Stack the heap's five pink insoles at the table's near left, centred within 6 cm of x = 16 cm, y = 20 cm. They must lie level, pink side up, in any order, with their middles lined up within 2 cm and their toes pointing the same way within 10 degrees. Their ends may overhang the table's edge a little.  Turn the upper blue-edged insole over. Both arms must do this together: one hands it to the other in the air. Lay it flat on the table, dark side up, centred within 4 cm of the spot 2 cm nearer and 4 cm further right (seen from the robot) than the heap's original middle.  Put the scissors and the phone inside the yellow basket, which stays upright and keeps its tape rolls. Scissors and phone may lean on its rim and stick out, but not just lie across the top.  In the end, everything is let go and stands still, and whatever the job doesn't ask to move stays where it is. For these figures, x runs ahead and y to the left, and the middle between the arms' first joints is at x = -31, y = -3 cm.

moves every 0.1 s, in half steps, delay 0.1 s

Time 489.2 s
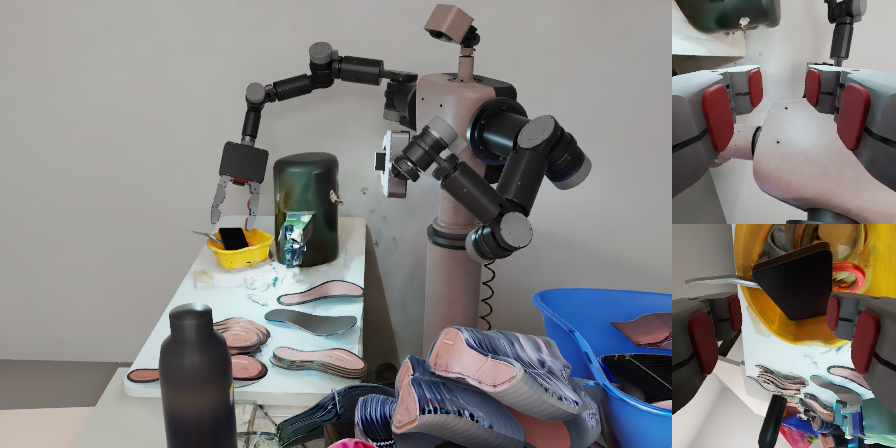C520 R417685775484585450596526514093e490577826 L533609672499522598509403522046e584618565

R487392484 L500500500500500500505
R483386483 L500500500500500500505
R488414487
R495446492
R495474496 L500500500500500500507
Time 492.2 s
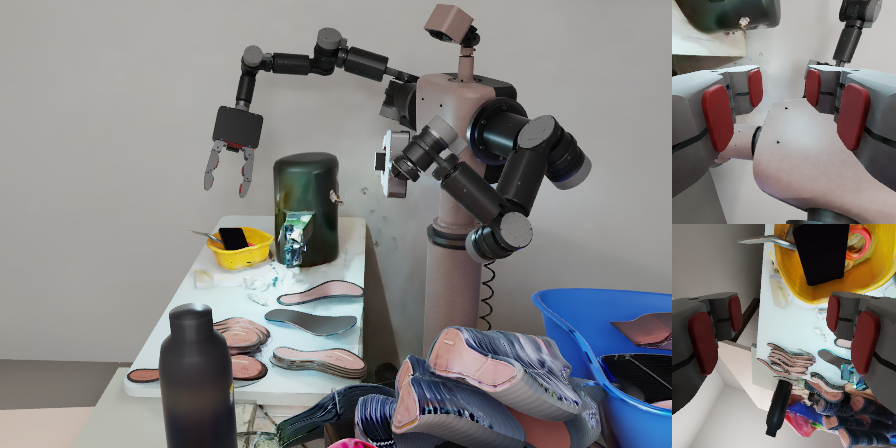C520 R413660771483585450595527514093e491568820 L533609672499522598509403522046e584618565

L500500500500500500505
L500502500500500500505
hold
hold
L500500500500500500506
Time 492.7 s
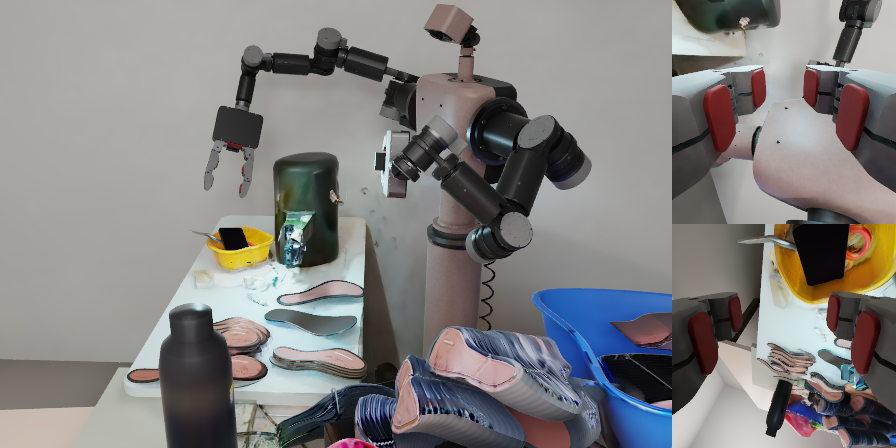C520 R413660771483585450595527514093e491568820 L533609672499522598509403522051e584618565

hold
hold
hold
L500500500500500500507
hold
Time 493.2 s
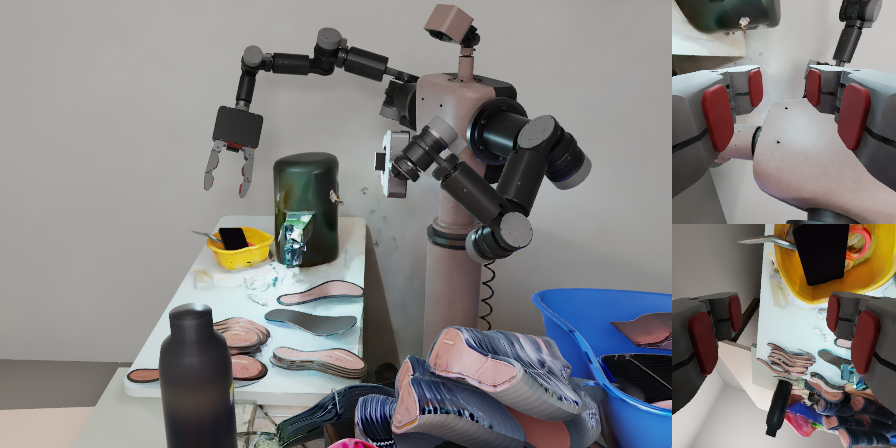C520 R413660771483585450595527514093e491568820 L533609672499522598509403522053e584618565

hold
hold
L500500500500500500506
hold
hold
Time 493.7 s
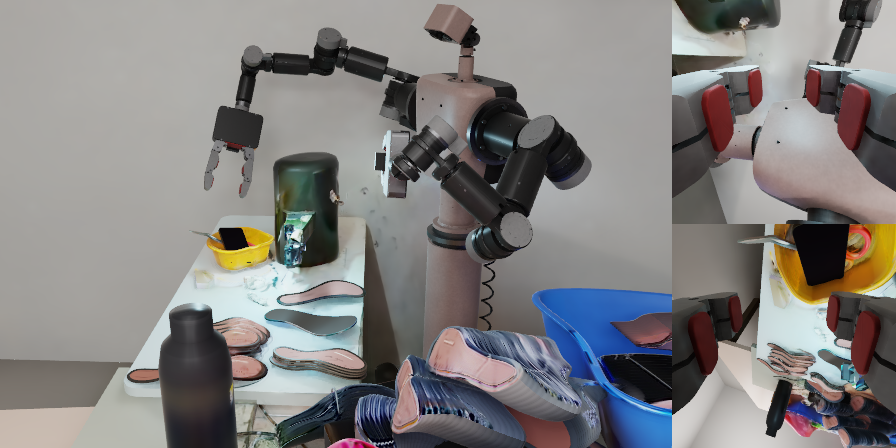C520 R413660771483585450595527514093e491568820 L533609672499522598509403522048e584618565

hold
L500500500500500500506
hold
hold
hold
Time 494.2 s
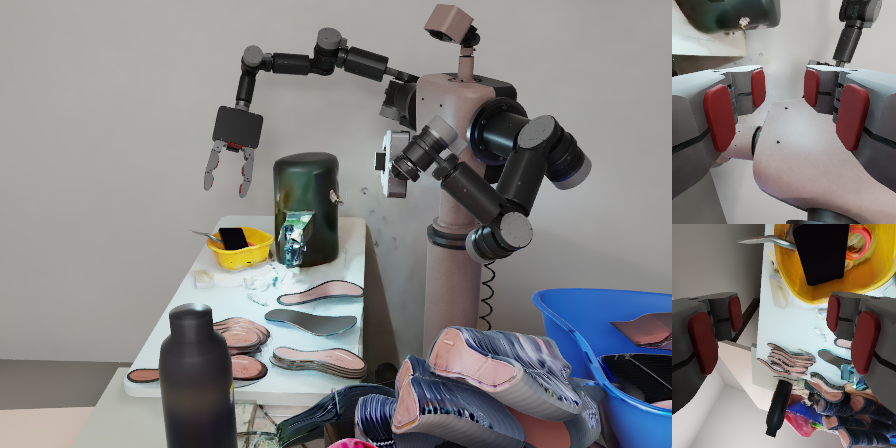C520 R413660771483585450595527514093e491568820 L533609672499522598509403522048e584618565

L500500500500500500505
hold
hold
L500500500500500500506
hold
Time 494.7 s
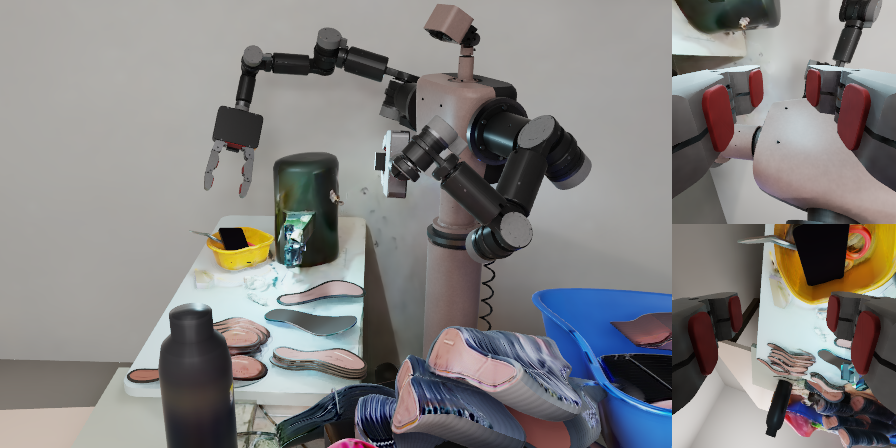C520 R413660771483585450595527514093e491568820 L533609672499522598509403522053e584618565

hold
hold
L500500500500500500508
hold
hold
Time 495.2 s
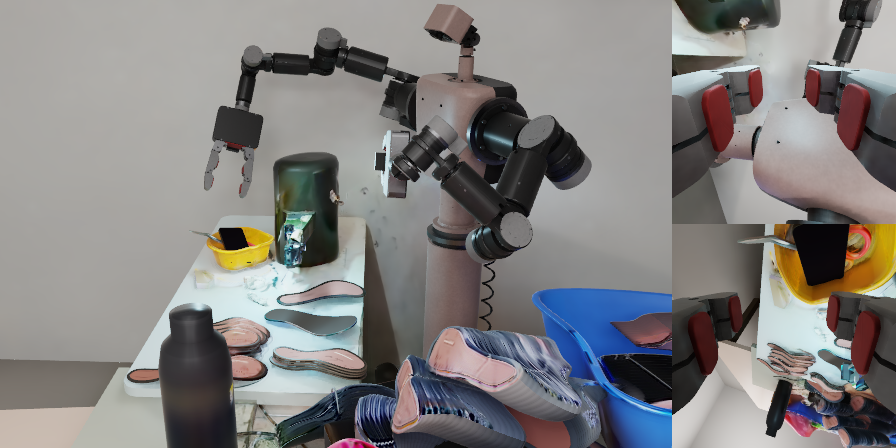C520 R413660771483585450595527514093e491568820 L533609672499522598509403522046e584618565

hold
L500500500500500500506
hold
hold
hold
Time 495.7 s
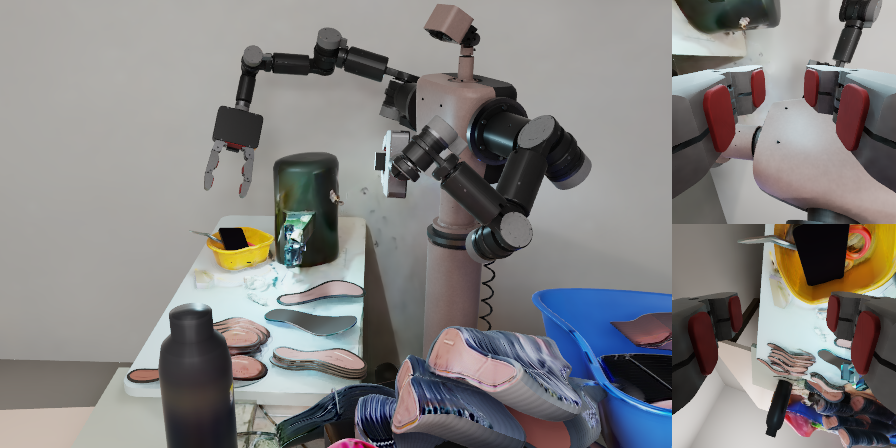C520 R413660771483585450595527514093e491568820 L533609672499522598509403522049e584618565

L500500500500500500505
hold
hold
L500500500500500500506
hold
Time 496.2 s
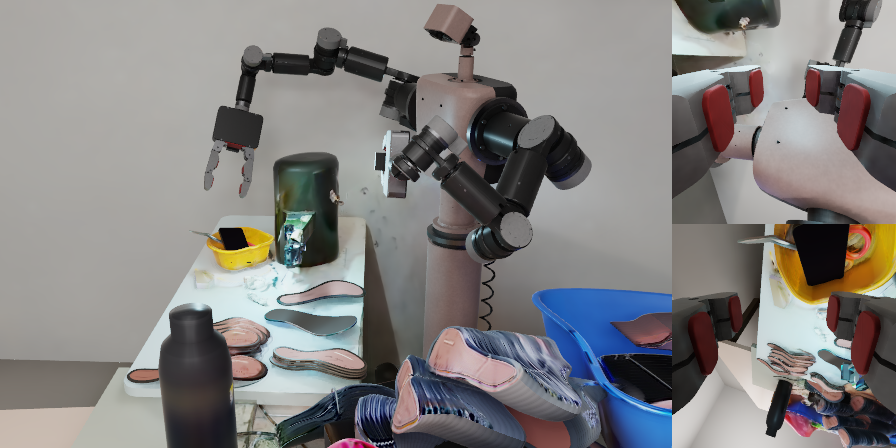C520 R413660771483585450595527514093e491568820 L533609672499522598509403522053e584618565

hold
hold
L500500500500500500507
hold
hold
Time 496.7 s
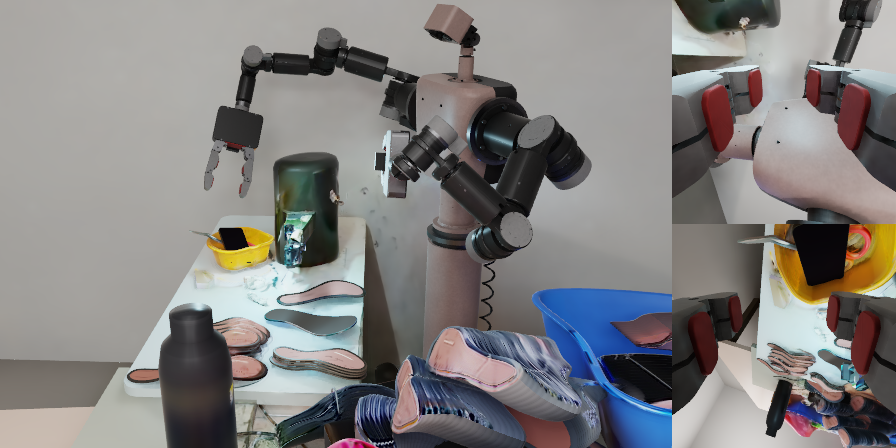C520 R413660771483585450595527514093e491568820 L533609672499522598509403522050e584618565

hold
L500500500500500500507
hold
hold
hold
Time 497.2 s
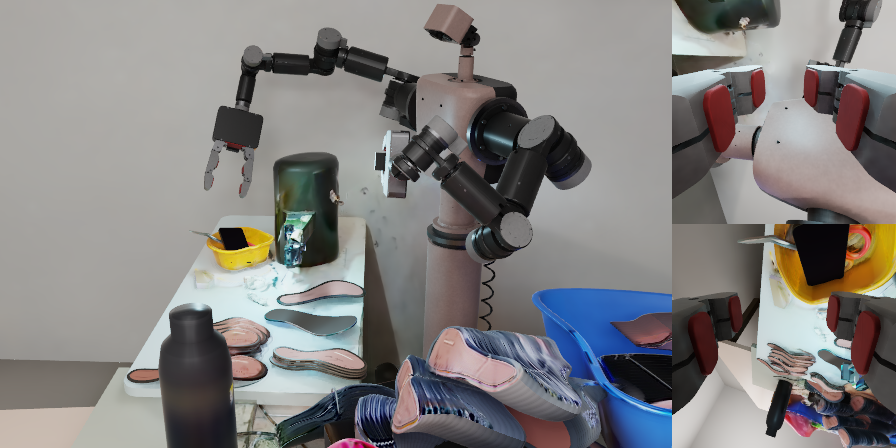C520 R413660771483585450595527514093e491568820 L533609672499522598509403522046e584618565

L500500500500500500506
hold
hold
L500500500500500500505
L500500500500500500506
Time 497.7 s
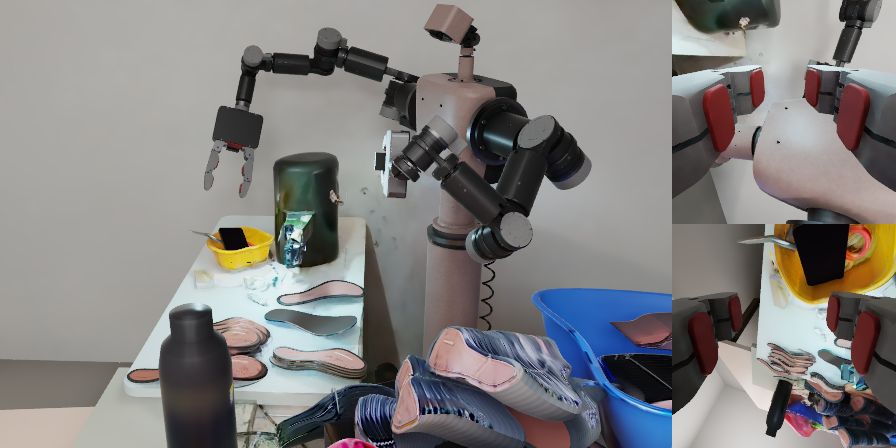C520 R413660771483585450595527514093e491568820 L533609672499522598509403522053e584618565

hold
hold
L500500500500500500505
hold
hold
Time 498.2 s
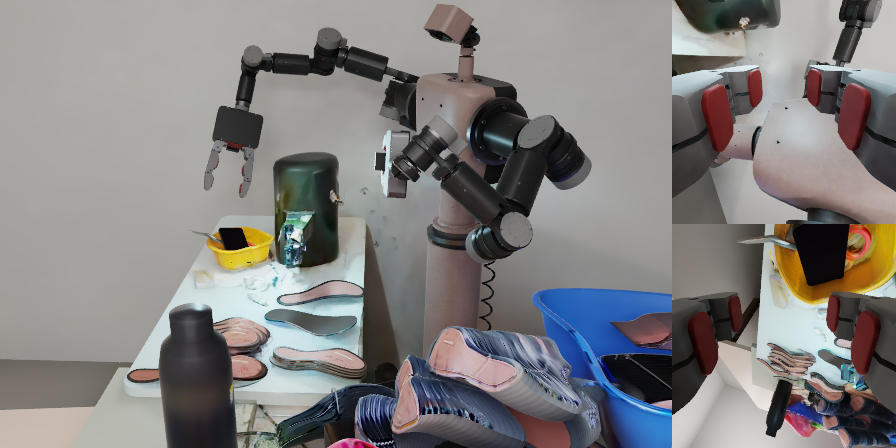C520 R413660771483585450595527514093e491568820 L533609672499522598509403522049e584618565

hold
L500500500500500500507
hold
hold
hold
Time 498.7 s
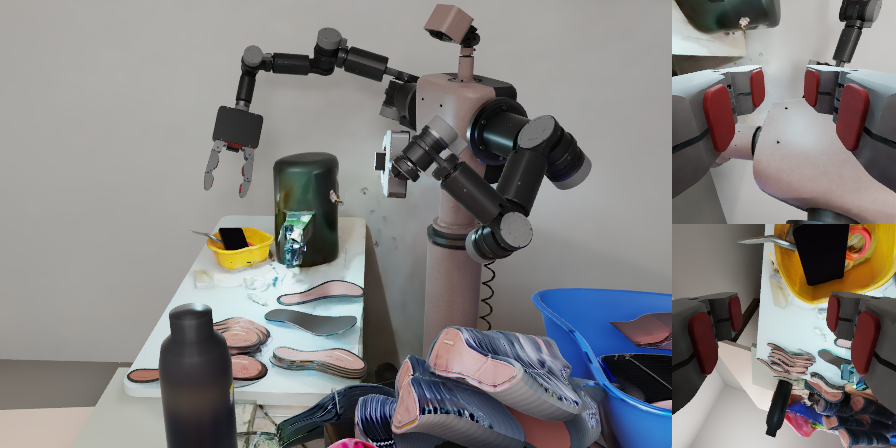C520 R413660771483585450595527514093e491568820 L533609672499522598509403521046e584618565

L500500500500500500507
hold
hold
hold
L500500500500500500505
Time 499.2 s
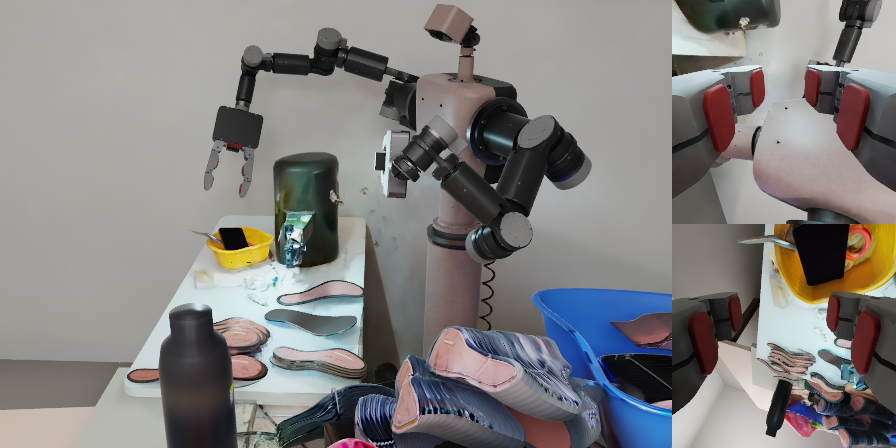C520 R413660771483585450595527514093e491568820 L533609672499522598509403521051e584618565

hold
hold
L500500500500500500505
L500500500500500500505
hold
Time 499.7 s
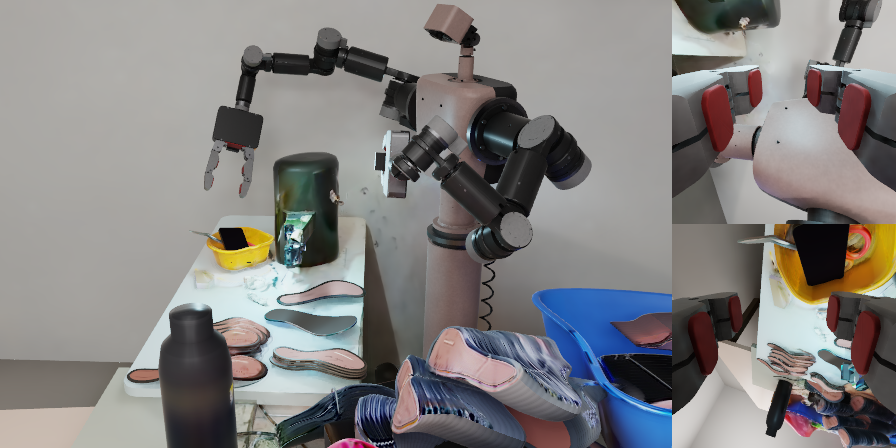C520 R413660771483585450595527514093e491568820 L533609672499522598509403521050e584618565

hold
hold
hold
hold
hold
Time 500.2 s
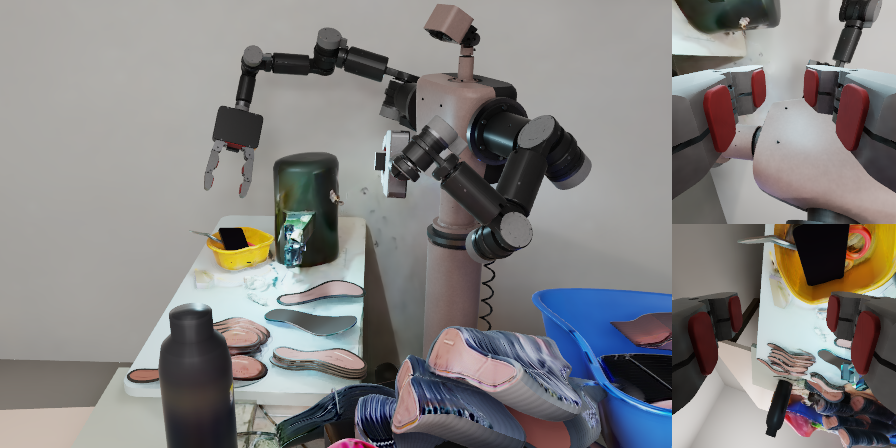C520 R413660771483585450595527514093e491568820 L533609672499522598509403521046e584618565

done
